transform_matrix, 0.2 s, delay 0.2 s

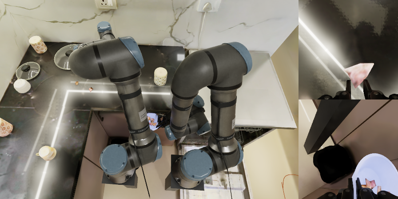R 258 -18 -58, -18 61 -77, 43 76 49, 7. L 664 311 14, 0 0 -100, -78 62 0, 23. Camera -145 17 977, 49 3 -87, 6 -100 1
right matrix: -0.886 0.426 -0.184 0.258 0.239 0.758 0.607 -0.018 0.398 0.494 -0.773 -0.058; gripper: 0.007
left matrix: -0.621 -0.784 -0.003 0.664 -0.784 0.621 0.001 0.311 0.001 0.003 -1.000 0.014; gripper: 0.023

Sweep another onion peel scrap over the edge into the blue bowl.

right matrix: -0.886 0.426 -0.184 0.258 0.239 0.758 0.607 -0.019 0.398 0.494 -0.773 -0.058; gripper: 0.000
left matrix: -0.785 -0.620 -0.003 0.547 -0.620 0.785 0.001 0.191 0.002 0.003 -1.000 0.013
